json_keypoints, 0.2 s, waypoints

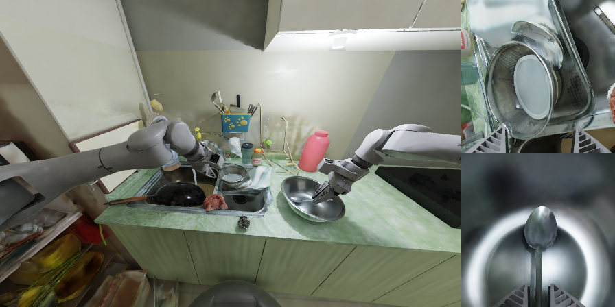R 468 -383 60, 14 28 -95, 90 -43 0, 15. L 560 93 168, 56 -27 -79, -71 34 -62, 55. Base. Camera 43 27 554, 87 -1 -49, -1 -100 0
{"right": {"points": [451.9, -416.5, 174.0, 452.6, -375.7, 59.8, 484.4, -391.1, 60.0]}, "left": {"points": [493.6, 125.8, 262.2, 534.1, 106.2, 144.8, 586.9, 80.5, 191.1]}, "base": [0.0, 0.0, 0.000]}

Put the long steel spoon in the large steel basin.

{"right": {"points": [454.9, -419.7, 175.1, 449.4, -376.5, 60.4, 494.6, -398.6, 61.0]}, "left": {"points": [493.6, 125.8, 262.1, 534.3, 106.1, 144.9, 586.7, 80.6, 190.8]}}
